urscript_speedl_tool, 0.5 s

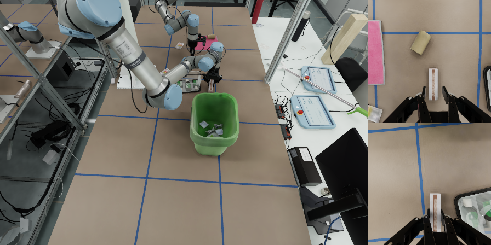R 188 976 1004, 0 100 0, -99 0 15, 31. L 58 959 1293, 0 100 0, -5 0 -100, 49. Camera 1021, -1 82 57, 100 1 0

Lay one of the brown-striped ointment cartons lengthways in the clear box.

speedl(in_tool([-0.001, 0.000, -0.059, 0.00, 0.00, 0.00]), a=5) # right
rq_move(167) # right
speedl(in_tool([0.000, 0.000, 0.000, 0.00, 0.00, 0.00]), a=5) # left
rq_move(112) # left
